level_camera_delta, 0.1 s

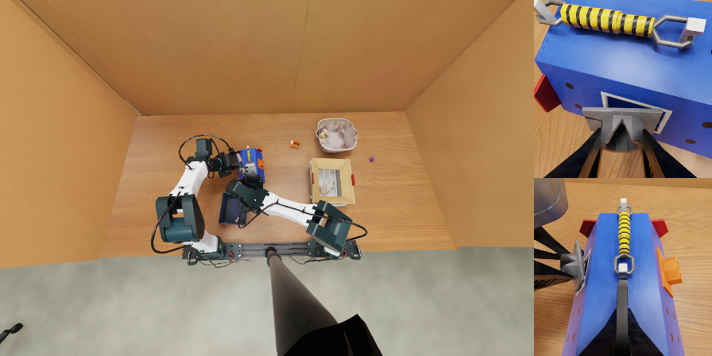R -75 769 302, -9 57 82, 99 0 11, 6. L -153 797 359, 53 78 34, 37 14 -92, 28. Camera 896, 0 94 35, 100 0 0

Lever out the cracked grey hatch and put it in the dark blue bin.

R496499497500499501494 L497498500500500500472
